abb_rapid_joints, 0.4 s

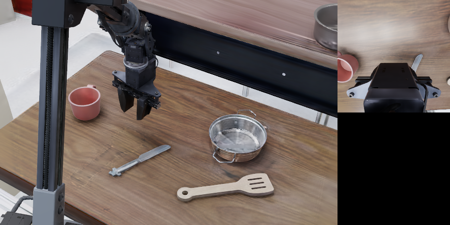R joints 21 26 13 2 50 25, 324 133 64, -1 3 -100, -8 -100 -3, 30. Camera -173 -265 589, 64 42 -64, 55 -83 0
MoveAbsJ [21.5,25.8,12.5,2.2,49.7,24.6], vmax, fine, tool0;
g_MoveTo 29.6;

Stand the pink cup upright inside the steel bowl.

MoveAbsJ [29.0,28.4,2.3,4.9,56.2,15.5], vmax, fine, tool0;
g_MoveTo 30.2;
